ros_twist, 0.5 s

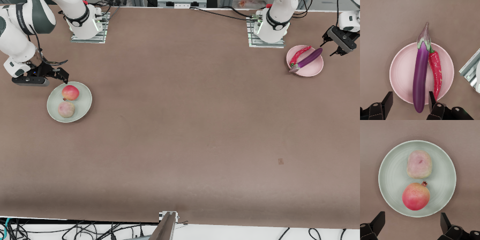R 413 -534 164, 0 0 -100, -2 -100 0, 89. L 216 720 169, -8 -7 -99, -76 -64 11, 60. Camera 875 33 1034, -32 -1 -95, -2 100 0

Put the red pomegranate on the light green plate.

right_twist: {linear: {x: 0.000, y: 0.000, z: -0.001}, angular: {x: 0.00, y: 0.00, z: 0.00}}
right_gripper: {position: 0.089}
left_twist: {linear: {x: 0.000, y: 0.000, z: 0.000}, angular: {x: 0.00, y: 0.00, z: 0.00}}
left_gripper: {position: 0.061}
